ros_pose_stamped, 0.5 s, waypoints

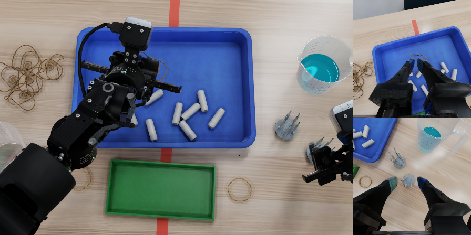R 308 -277 71, 55 27 -79, 45 -90 1, 47. L 427 44 90, 68 -15 -72, -22 -98 0, 7. Camera 53 -39 900, 32 2 -95, 7 -100 0
right_pose: {position: {x: 0.3077, y: -0.2769, z: 0.0712}, orientation: {x: -0.921, y: -0.218, z: -0.315, w: 0.070}}
right_gripper: {position: 0.0465}
left_pose: {position: {x: 0.4272, y: 0.0441, z: 0.0902}, orientation: {x: 0.921, y: -0.101, z: 0.373, w: 0.042}}
left_gripper: {position: 0.0072}

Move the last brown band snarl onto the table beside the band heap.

right_pose: {position: {x: 0.3065, y: -0.2746, z: 0.0678}, orientation: {x: -0.922, y: -0.216, z: -0.315, w: 0.070}}
right_gripper: {position: 0.0461}
left_pose: {position: {x: 0.3983, y: 0.1520, z: 0.1076}, orientation: {x: 0.938, y: 0.005, z: 0.345, w: 0.003}}
left_gripper: {position: 0.0000}
